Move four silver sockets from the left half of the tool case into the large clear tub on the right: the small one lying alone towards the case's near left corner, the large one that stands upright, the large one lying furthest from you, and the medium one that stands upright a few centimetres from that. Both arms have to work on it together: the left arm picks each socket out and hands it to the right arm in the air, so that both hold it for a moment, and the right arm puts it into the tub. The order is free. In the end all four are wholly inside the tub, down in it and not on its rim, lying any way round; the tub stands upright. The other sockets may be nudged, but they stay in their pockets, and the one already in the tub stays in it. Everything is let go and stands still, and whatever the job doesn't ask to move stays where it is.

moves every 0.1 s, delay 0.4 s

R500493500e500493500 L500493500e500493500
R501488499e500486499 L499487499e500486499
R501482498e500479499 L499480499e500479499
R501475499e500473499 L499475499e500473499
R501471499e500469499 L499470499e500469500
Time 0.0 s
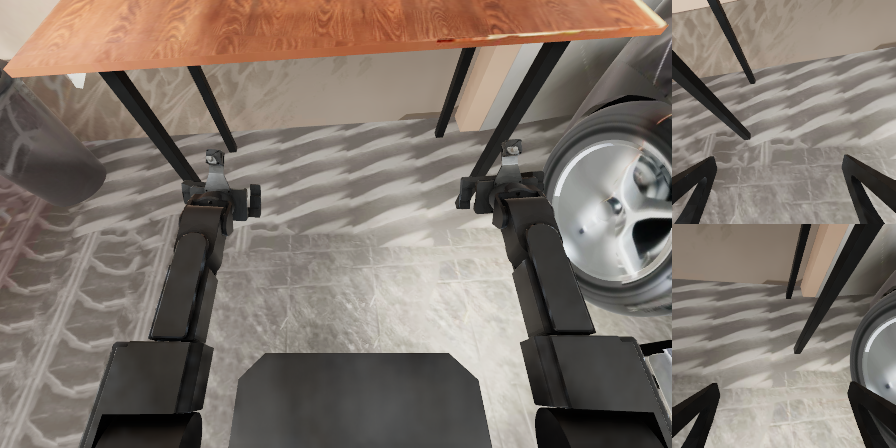C561 R577632351512555583599484496099e579606233 L437632349490556582599516502099e431606232

R500467499e500465500 L499465500e500465500
R500463499e500462499 L500462500e500461500
R499459500e499458499 L500458501e501458500
R500459501e499454500 L500458501e501454499
R500459501e499450499 L500458501e501450499
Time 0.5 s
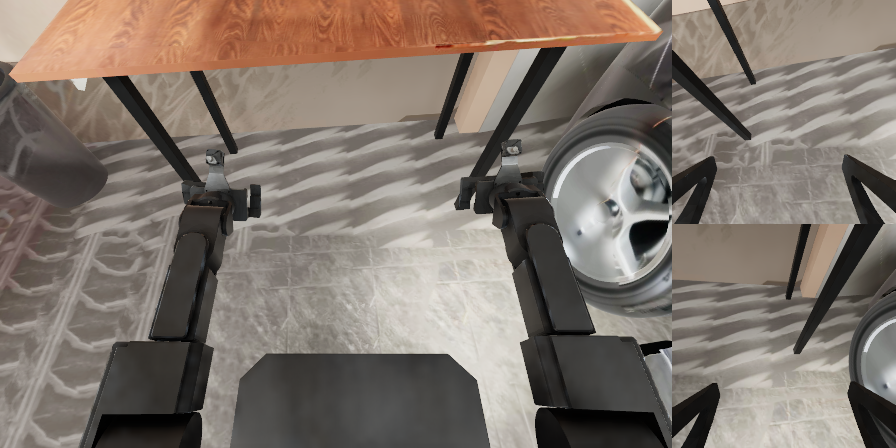C560 R578631349512555583599484496099e581605232 L439631348490556582599516501099e432606232

R501459500e499446499 L500458501e502446499
R502458501e498442499 L501457502e503442499
R502458501e496439499 L500457502e505439499
R501458501e495435499 L500456502e506435499
R501464502e494438499 L500463503e507439499
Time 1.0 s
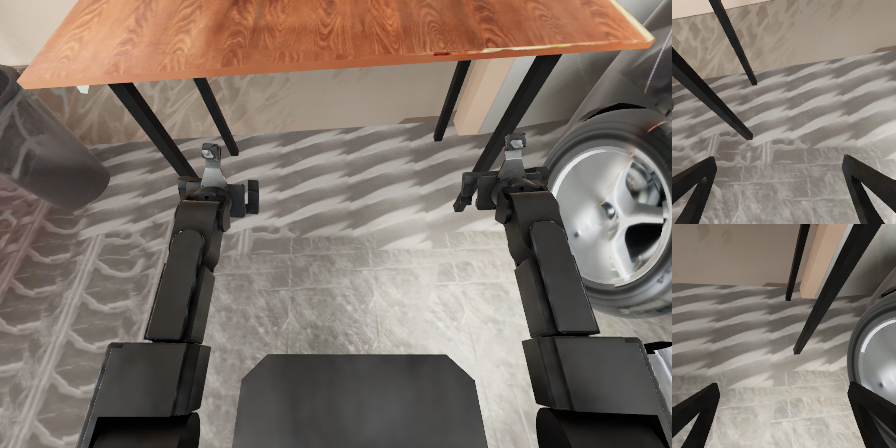C560 R580627347514556582599485494099e582606230 L441628348491557582599515500099e432606231

R501471502e493442499 L500469503e508442499
R501470502e492438499 L501468503e508438499
R502473501e492441499 L500471502e508441499
R501469501e492437499 L501467502e508437499
R502472501e492440498 L500470502e508440499
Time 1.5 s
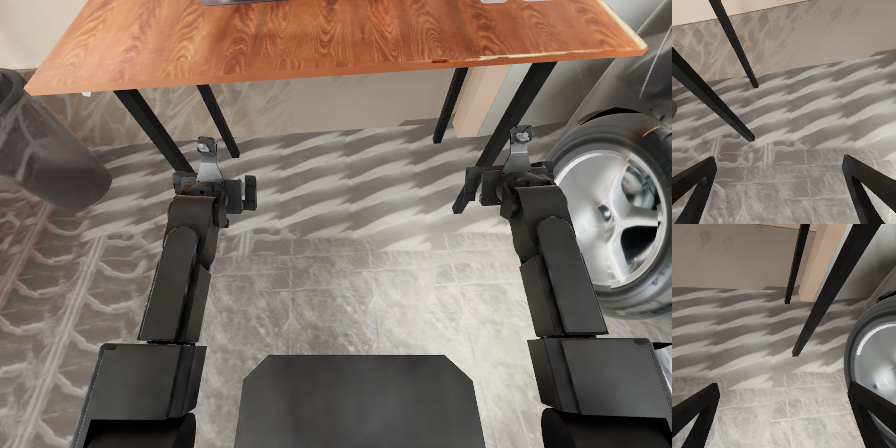C559 R578619350512555583599485496099e583601233 L438620348489556582599515502099e431601232

R501468501e492436499 L500466503e508436499
R502471501e492439499 L500469502e508439499
R501474502e492442498 L500472503e509442499
R502470501e492438498 L500468503e509438499
R502473501e492441498 L500471502e509441499
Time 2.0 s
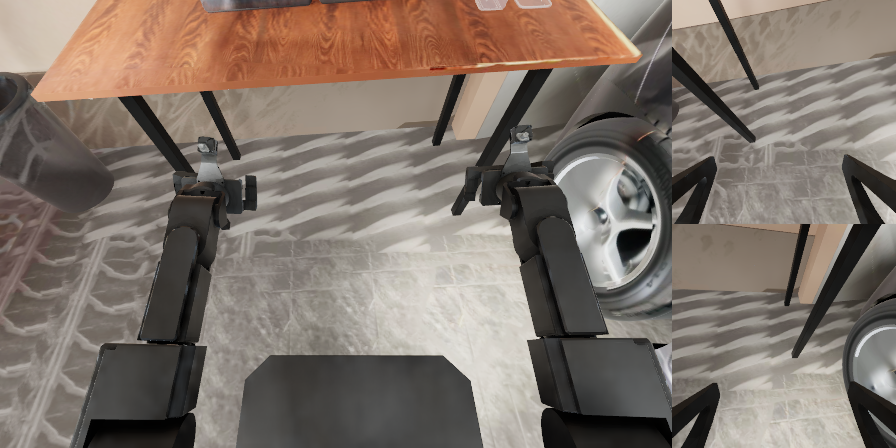C560 R577623350512555582599485495099e581605234 L438624349490557582599515502099e430605233

R502469501e492437498 L500467502e509437499
R502472501e492440499 L500470502e509440499
R502468501e492436498 L500466502e509436499
R502472501e492439498 L500469502e509439499
R502474502e492442498 L500472503e509442499
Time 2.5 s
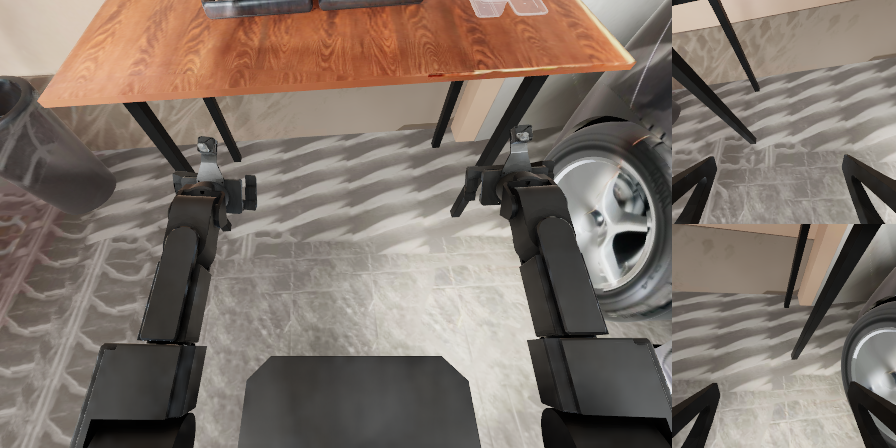C561 R574624346513555582599485494099e577606229 L434625346491556582599515501099e425606230

R502470501e492438499 L500468503e509438499
R502473501e492441499 L500472502e509441499
R502469501e492437498 L500467502e509437499
R502472501e492440499 L500470502e509440499
R502468501e492436498 L500467502e509436499
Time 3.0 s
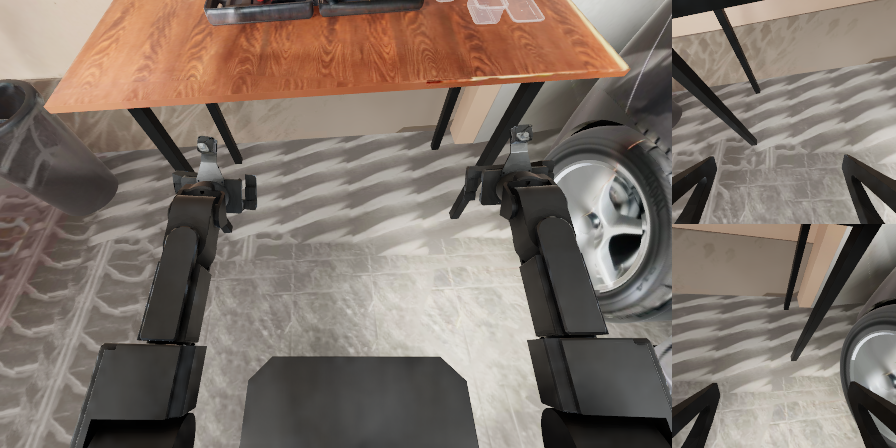C561 R578622347513555583599485495099e582604230 L439623346491556582599515501099e430604230

R502472501e492439499 L500470502e509439499
R502474502e492442498 L500472503e509442499
R502471501e492438499 L500469502e509438499
R502473501e492441499 L500472502e509441499
R502469501e492437499 L500468502e509437499
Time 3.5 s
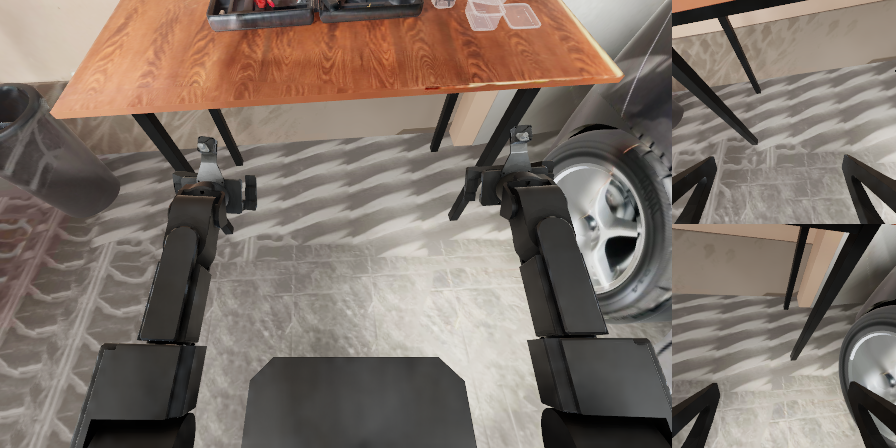C561 R578623349512555582599485495099e582605232 L439624348490556582599515502099e431605232

R502472501e492440499 L500471502e509440499
R502468501e492436498 L500466502e509436499
R502472501e492439499 L500470502e509439499
R502474502e492442499 L500472503e509442499
R502471501e492438499 L500468503e509438499
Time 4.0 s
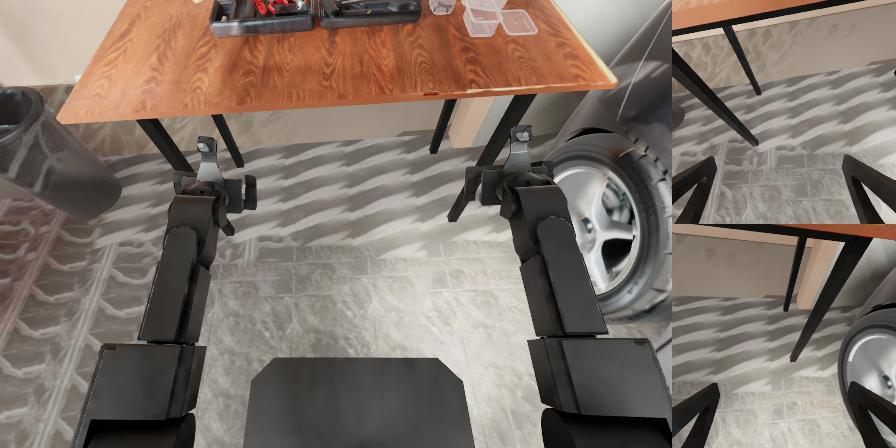C560 R576622349512555583599485495099e580604233 L437622348490556582599515502099e428604232

R502473501e492441499 L500472502e509441499
R502469501e492437498 L500467502e509437499
R502472501e492440499 L500471502e509440499
R502468501e492436499 L500467502e509436499
R502472501e492439498 L500470502e509439499
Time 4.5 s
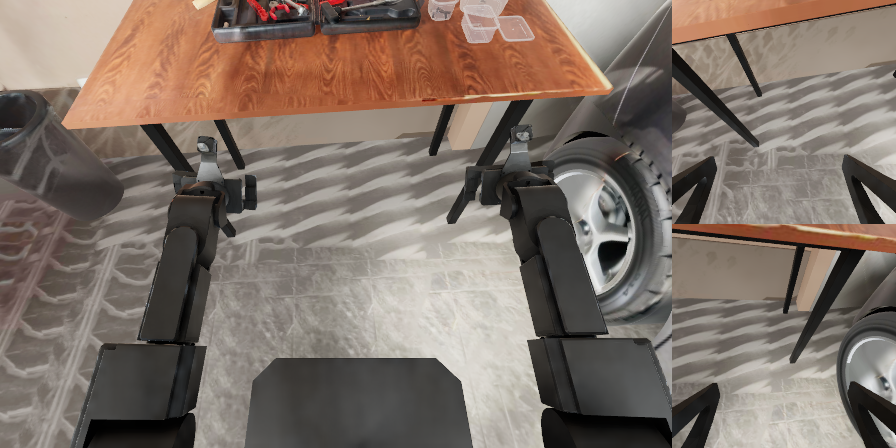C560 R578624351512555583599485496099e583606235 L439625349490556582599515502099e431606233

R502474502e492442499 L500473503e509442499
R502471501e492438498 L500469502e509438499
R502473501e492441499 L500472502e509441499
R502469501e492437499 L500468502e509437499
R502472501e492440498 L500471502e509440499
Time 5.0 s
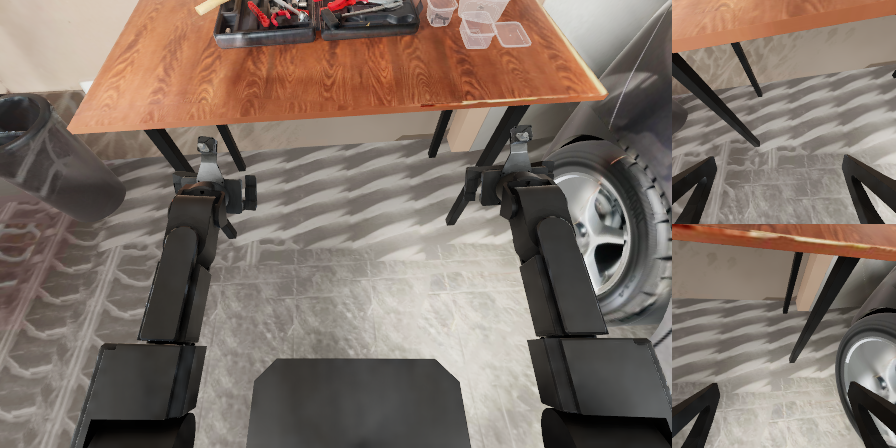C560 R578622349512555583599485495099e582604232 L439623348490556582599515501099e430604232

R502468501e492436498 L500467502e509436499
R502472501e492439499 L500470502e509439499
R502474502e492442498 L500473503e509442499
R502471501e492438499 L500469502e509438499
R502473501e492441498 L500472502e509441499
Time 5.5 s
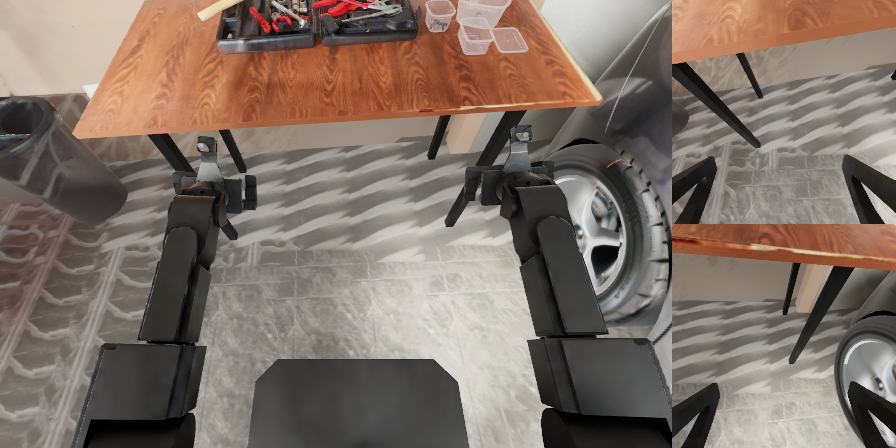C560 R578623349512555582599485495099e582605233 L438624348490556582599515501099e430605232

R502469501e492437499 L500468502e509437499
R502473501e492440498 L500471502e509440499
R502468501e492436498 L500467502e509436499
R502472501e492439498 L500470502e509439499
R502474502e492442499 L500473503e509442499
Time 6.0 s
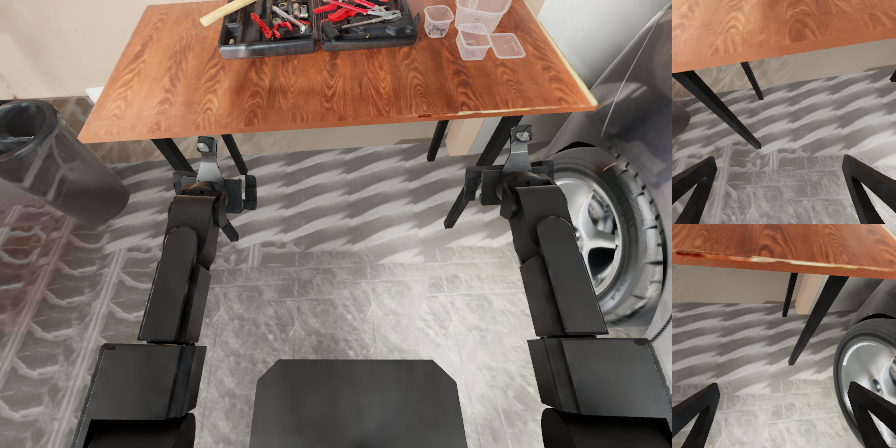C561 R575623347513555583599485494099e578605231 L436623348491556582599515500099e426605232

R502470501e492438499 L500469502e509438499
R502473501e492441499 L500472502e509441499
R502469501e492437499 L500468502e509437499
R502473501e492440498 L500471502e509440499
R502468501e492436499 L500467502e509436499
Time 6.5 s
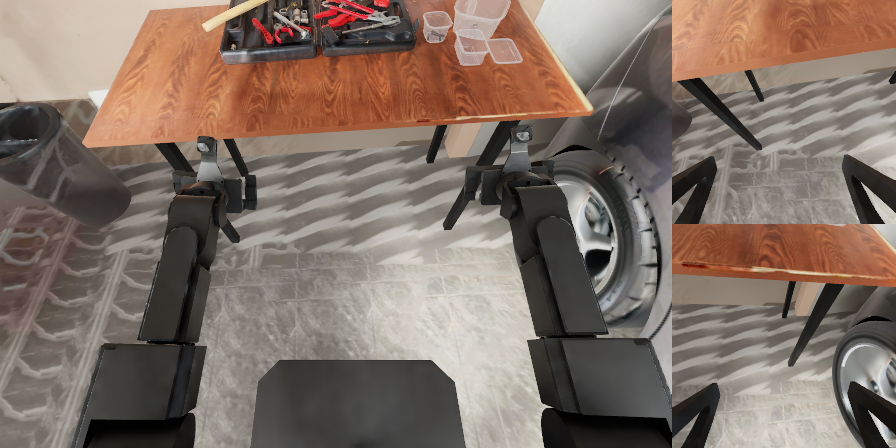C560 R577622350513555583599485495099e581604234 L438623350490556582599515501099e429605234

R502472501e492439498 L500470502e509439499
R502474502e492442499 L500473503e509442499
R502470501e492438499 L500469503e509438499
R502473501e492441499 L500472502e509441499
R502469501e492437499 L500468502e509437499
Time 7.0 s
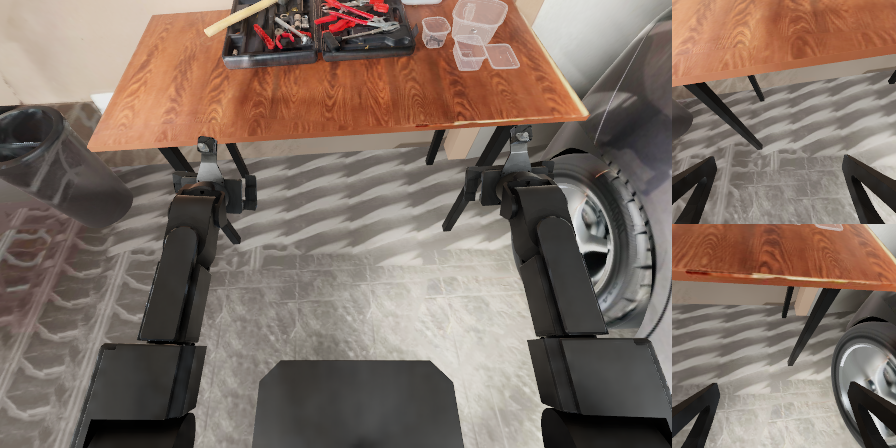C561 R577623350512555582599485495099e581605234 L438624349490556582599515501099e430605233

R502473501e492440499 L500471502e509440499
R502469501e492436498 L500467502e509436499
R502472501e492439498 L500470502e509439499
R502475501e492442499 L500473503e509442499
R502471501e492438498 L500469502e509438499
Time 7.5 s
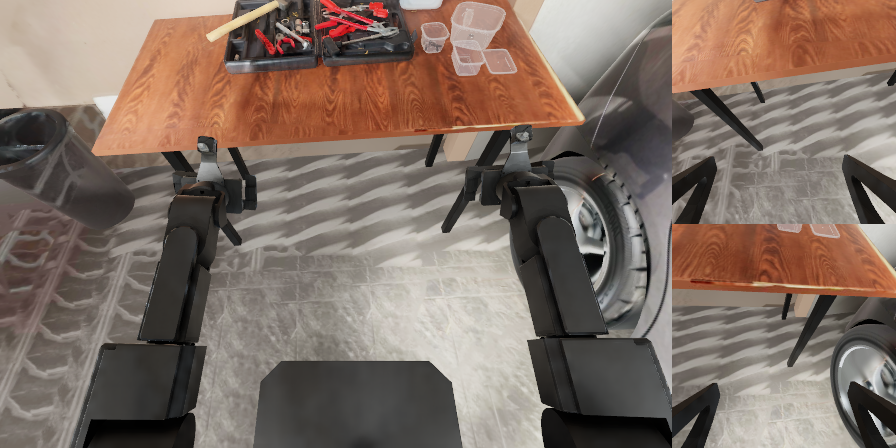C560 R575619349511555583599485497099e582601232 L436619345488556582599515503099e430601229

R502474500e492441498 L500472502e509441499
R502474501e492442499 L500473502e509442499
R502478501e492445499 L500476502e509445499
R502481500e492448498 L500479502e509448499
R502484500e492451499 L500483501e508451499
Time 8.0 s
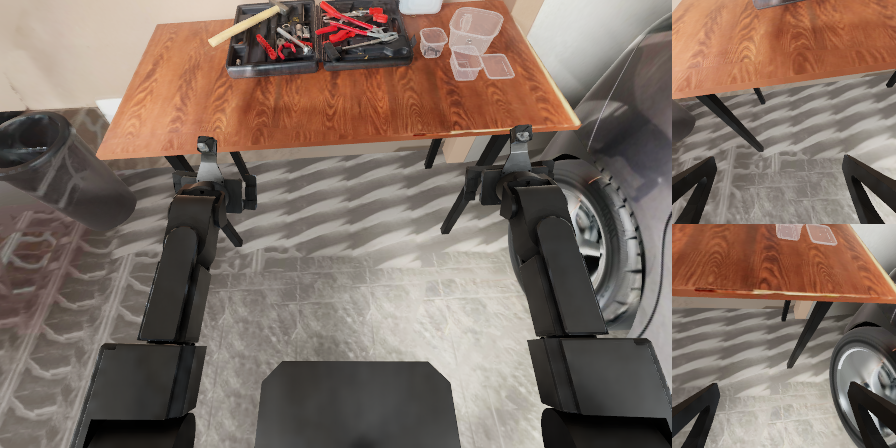C561 R579622348512555583599485495099e583604231 L440622347490556582599515502099e432604231

R502486499e492454499 L499483501e507454499
R502486499e493457499 L499483500e507457499
R501486499e494460499 L500483500e507460499
R500485499e494463499 L501483500e507463499
R500484499e494466499 L501484500e507466499
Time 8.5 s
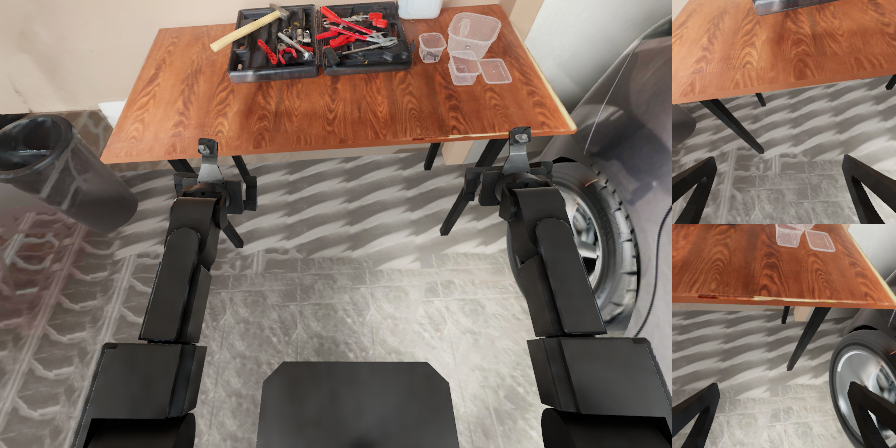C561 R575624349511554584599485496099e580605232 L435625347490555583599515502099e428606231

R499484499e494469499 L499483500e505468499
R500484500e495471499 L498483500e504471499
R500484500e496474500 L498483500e502473499
R501484499e498477499 L500483500e502476499
R500483500e499479500 L500484499e501479499
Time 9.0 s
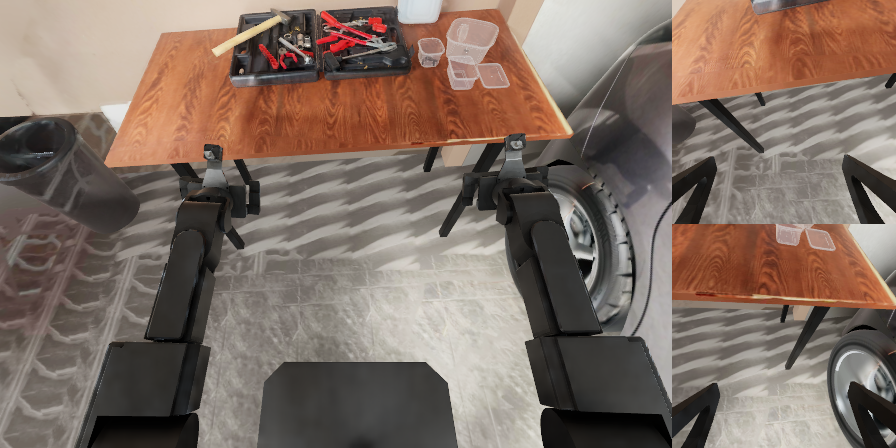C560 R576627355512554583599484496099e580604238 L437628354491556583599515501099e429604237

R500483501e499482500 L500484500e501482499
R500486501e499485500 L500487500e501485499
R500490500e499488500 L500490500e501488499
R500493500 L500493500
R499496500 L500496500
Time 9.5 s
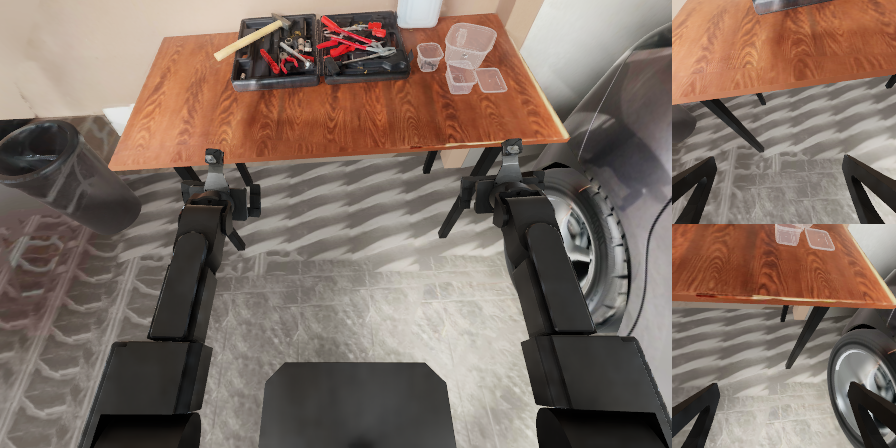C561 R578629348512555583599484496099e580604231 L438630347490556582599515501099e431604231

R499497501
hold
hold
hold
hold
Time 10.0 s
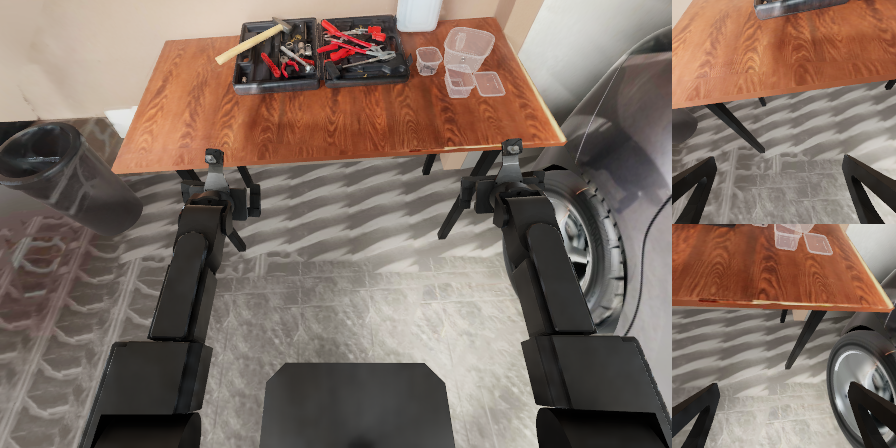C560 R577631351512555583599484496099e580605234 L437631350490556582599515501099e431606233

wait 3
R499495494498500501500 L498495494497500499500
R498492487495500502500 L497491488495500498500
R495477473491500504500 L493474477492500496500
R492469461486500506500 L490466463487500495500
R492459457487499507500 L482457459487500496500
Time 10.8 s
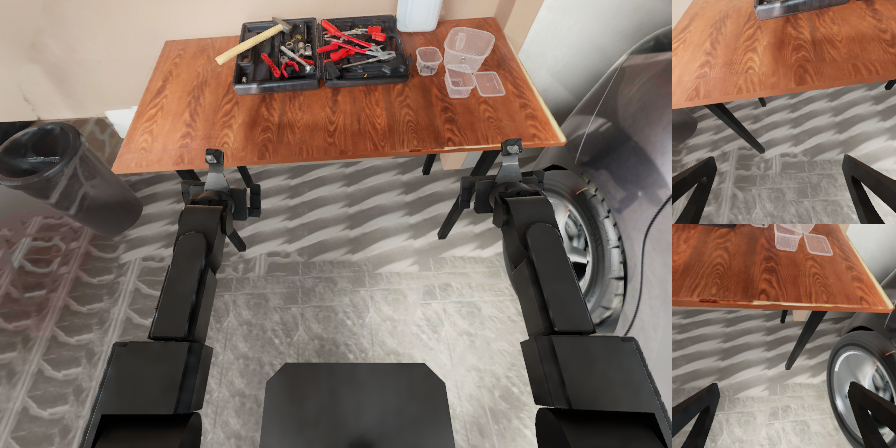C560 R577631351512556582599484496099e579605233 L437632350490557582599515501099e430605233

R492455458487499507500 L482453459487500496500
R495458461489500505500 L485456464489500497500
R495463466491499504500 L488461468492500497500
R498474475494499503500 L491473477494500498500
R501481485498500501500 L493481485497500500500e478490495
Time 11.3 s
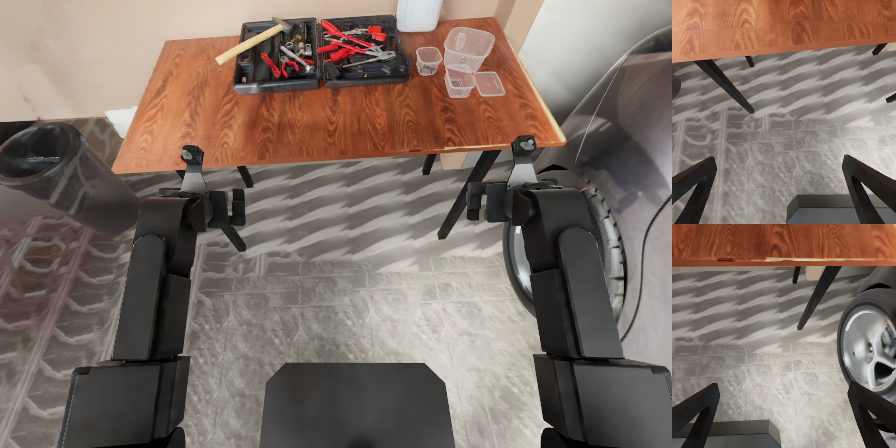C560 R573623334505577563600494499099e579606228 L434623334497578563600505499099e427605228

R503491491e514495498 L497490492e482492497
R503495496e514495498 L499494495500503503500
R503498497499497498500 L504498496
R499499497 L506499496
R499498498 L505498496
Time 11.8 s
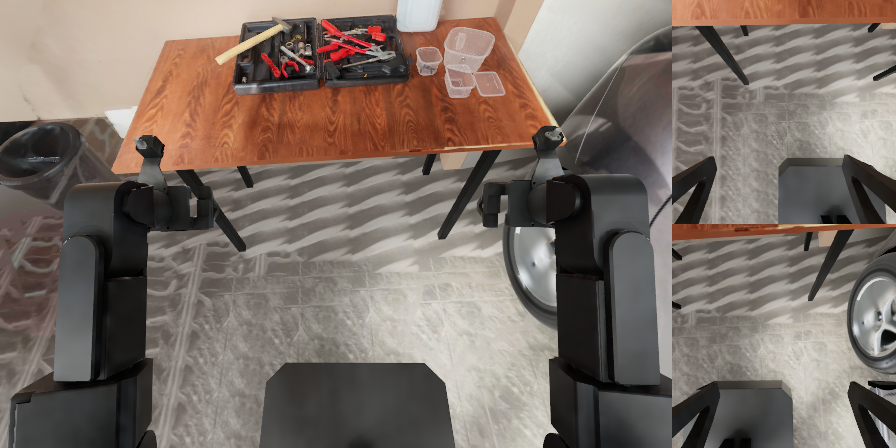C560 R570611321500586551600502498099e580606226 L429611323500586551600499501099e420602226

R500498498 L505498496
R500498498 L503498498
L502499499
hold
hold
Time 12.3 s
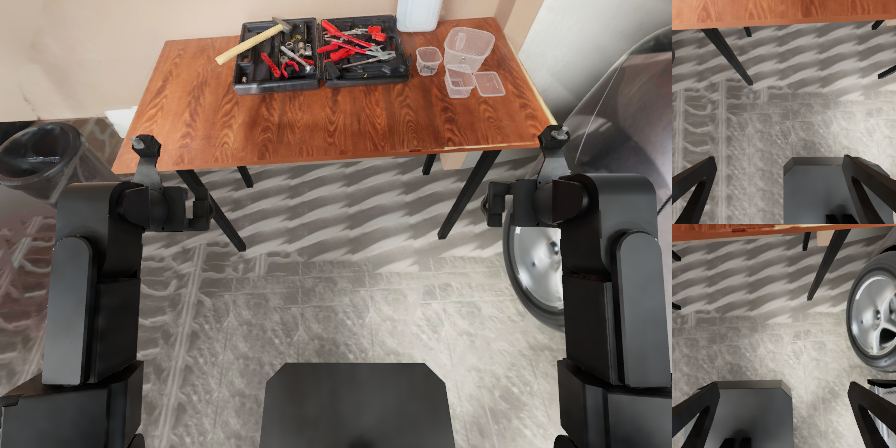C560 R571610321500586551600501498099e582605226 L429611322500586551600500500099e418601226

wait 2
B505500499
B510500499
B515500499
B519500499
B521500499
B521500500
